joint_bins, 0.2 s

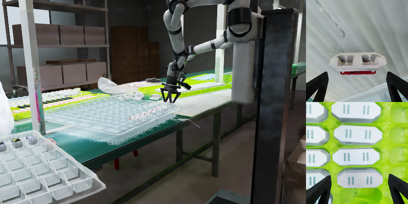R joints -49 37 -45 -62 -1 11 -68, 556 -250 50, 6 34 -94, 99 -17 0, 72. L joints -84 37 -114 -108 4 35 -38, 332 153 23, 9 14 -99, -86 50 -1, 75. Camera -451 1287 304, 60 -77 -20, -79 -61 -1

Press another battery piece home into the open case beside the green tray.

128 128 128 128 128 128 128 203 128 128 128 128 128 128 128 216
